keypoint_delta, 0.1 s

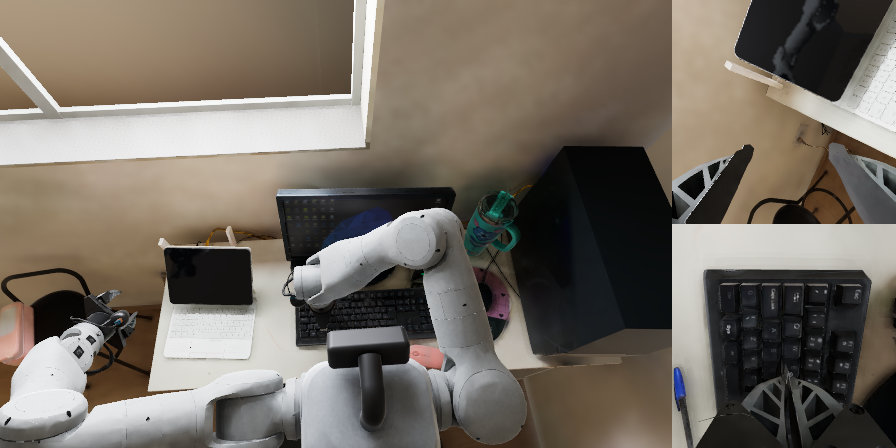R -45 1117 320, 4 100 0, -6 0 100, 0. L -563 999 313, 1 71 70, 41 64 -65, 70. Camera 1176, -1 88 48, 100 1 0

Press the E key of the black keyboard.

R500508501501501500501501500 L500500500502503497498497503
